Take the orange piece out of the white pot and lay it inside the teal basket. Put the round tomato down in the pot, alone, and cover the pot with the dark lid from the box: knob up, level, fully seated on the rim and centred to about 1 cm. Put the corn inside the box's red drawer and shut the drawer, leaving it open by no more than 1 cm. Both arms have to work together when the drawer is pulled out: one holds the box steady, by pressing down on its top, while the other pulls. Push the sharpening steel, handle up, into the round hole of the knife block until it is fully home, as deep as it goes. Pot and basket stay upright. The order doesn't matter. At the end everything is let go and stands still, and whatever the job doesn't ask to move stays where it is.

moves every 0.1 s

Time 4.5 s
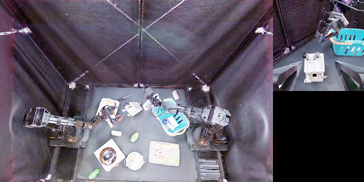C563 R514774369441568543431484430062 L478764344582528550447501585063

R498502490499500499500 L499499501499503502500
R496503481499501498500 L498497502498506503500
R493504468499500497481 L497494506496508505500
R491505460499499495481 L496492507496509506500
R491505458499499495490 L498489507496510506500
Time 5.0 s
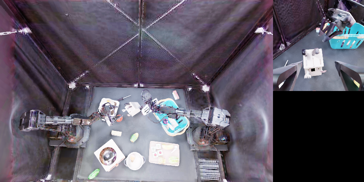C563 R512777359445572542428485432045 L477765345584538539457503590063

R491504459499499496500 L499489506495508507500
R490504460499499496500 L499490506494505508500
R490503462499500496500 L500491505493504508500
R488501461499500496500 L500491504496502510500
R487500460499500497500 L500492505499501512500
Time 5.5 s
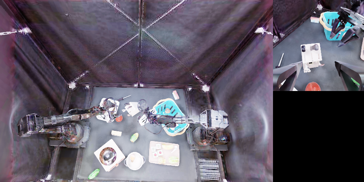C563 R510781341452578540426488434044 L475764345580553527462510592063

R487500460499500497500 L499494505502502514500
R487500460499500497500 L499495506505503515500
R487500460499500497500 L501495504504503514500
R488500459498500497500 L502495501503502513500
R488500459498500497500 L502495500503502512500
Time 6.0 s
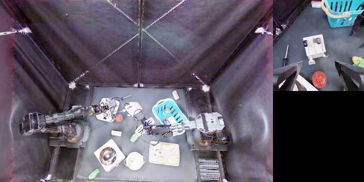C563 R506784324458582538425492435044 L474766346567570527464499593063

R487500458498501497500 L502494500503502513500
R488500459498501498500 L502494501502502512500
R488500458498500498500 L502494501502502512500
R488500458498500497500 L502495501502502513500
R488500459498501497500 L502494500502502512500
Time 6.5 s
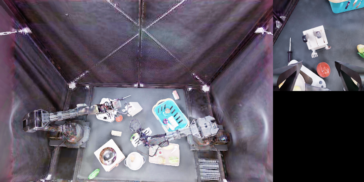C563 R503787307464586536423495437044 L473767346550582527468489594063

R488500458498501497500 L502494500502502512500
R489500457497500497500 L502494500502502512500
R489500458497500498500 L502494500502501512500
R489499458498501498500 L502494500502502512500
R488499457498501498500 L502494500502502512500
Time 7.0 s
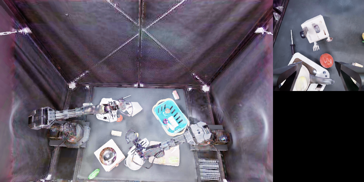C563 R499791290470589534421498438044 L472768346532591527474481595063

R489498456497500497500 L502494500501501512500
R489498456497500497500 L502494500502502512500
R489498456497501498500 L502494500502502513500
R489498457497501498500 L502494500502502512500
R491497462498501498500 L501499501502502512500
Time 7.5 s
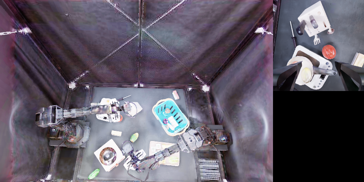C563 R496794273477592532420501440044 L472770346512595528480474595063

R492496466498500499500 L501503503502503512500
R494493478 L501511506502502510500
R496491487 L501517508501502507500
R496489494 L503518509
R497489496 L502516509
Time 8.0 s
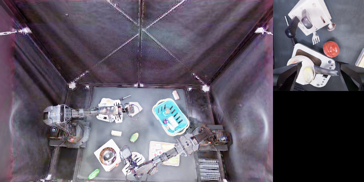C563 R495795267479593531420502440044 L472778347500596529487471595063

R497489497 L500514509
R498491497 L498512508
R498492497 L498508507
R499493498 L499504506
R499494499 L499502506
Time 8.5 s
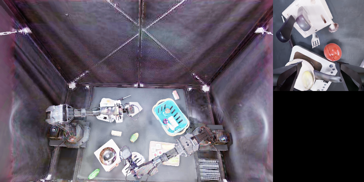C563 R494794266479593530420501440044 L472783349500596529488471595063

R499495500 L499503506
R499495501 L499504506
R499496501 L499504506
R499497500 L498504505
R499497501 L499501504
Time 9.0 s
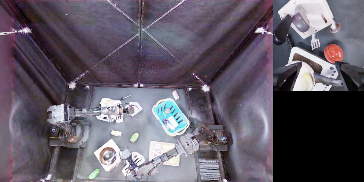C563 R494793266478593530420501440044 L472786350500596529488471595063

R499498501 L499499503
R500499500 L499497504
L499496503
L498496503
L498496503
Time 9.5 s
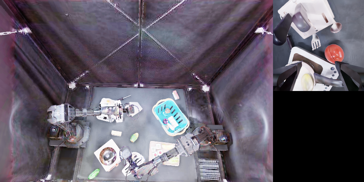C563 R494793266478593530420500440044 L472787350500596529488471595063

L500496502
L500496501
L500497500
L500497500
hold
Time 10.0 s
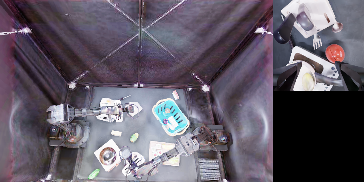C563 R494793266478593530420500440044 L471786351501596530487471595063

hold
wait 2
R511498497499499500500
R522496495499498500500
R525502496499497500500
R523511497499497500500
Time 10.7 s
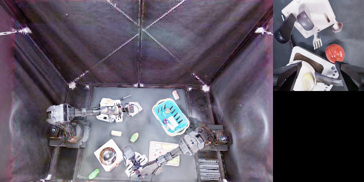C563 R499792265476593528422498438044 L471786351501596530487471595063

R510526506
R499532512
R496528512
R496530514
R497533514501501496500
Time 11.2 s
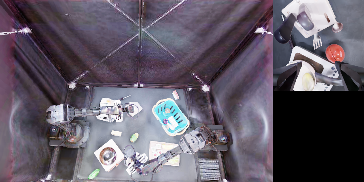C563 R498797267473593526423495437044 L471786351501596530487471595063

R498533512501500496500
R499531512502500496500
R501529509502500496500
R503524507502500496500
R503523507502500496500
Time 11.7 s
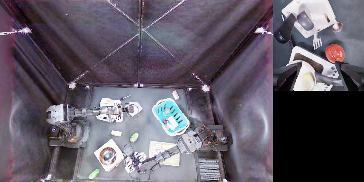C563 R496802269473593526423495437044 L471786351501596530487471595063

R503523508502500496500
R502525509502500496500
R502525510501501496500
R503523508501500496500
R503523508501500496500
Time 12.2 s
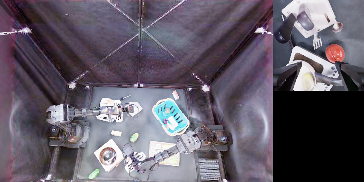C563 R495804270472593526423495437044 L471786351501596530487471595063

R503522508501501496500
R503521508501501496500
R504522508502501496500
R504522508502501496500
R504522508502501496500
R504522508501500496500
R504522508501500496500
R504521508501501496500
R504521508501501496500
R504521508501501496500
R504521508501501496500
R504521508501501496500
R504521508501501496500
R500500500500500500500
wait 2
R500503502
R500503502
R501502503501501499504
R502502503501502498500
R505501505503503496500
R505499506503504496500
R504507506503503496500
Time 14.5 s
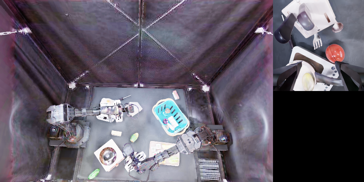C563 R497803271475592529421499438047 L471786351501596530487471595063

R502513505502502497500
R501514503501502498500
R500515503
R500517503
R500518504
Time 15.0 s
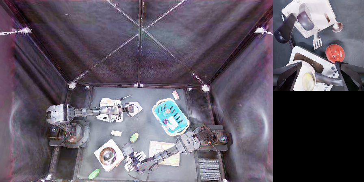C563 R496805272476592530421499439047 L471786351501596530487471595063

R501518504
R502518504
R503519504501501497500
R503517504501501497500
R503516504501501497500
